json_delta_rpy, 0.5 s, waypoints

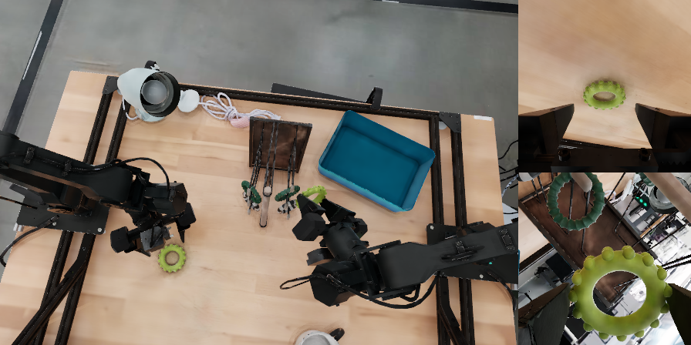R 26 -80 210, 77 53 -35, -17 71 69, 66. L -77 237 47, -44 -24 -87, 49 -87 0, 79. Camera -168 18 910, 32 2 -95, 11 -99 2

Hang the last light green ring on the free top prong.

{"right": {"position": {"x": -22.9, "y": 36.3, "z": 1.5}, "rotation": {"roll": -2.3, "pitch": -18.0, "yaw": 4.7}, "grip": 0.32}, "left": {"position": {"x": 0.0, "y": 0.4, "z": 0.0}, "rotation": {"roll": 0.1, "pitch": 0.0, "yaw": 0.0}, "grip": 1.00}}
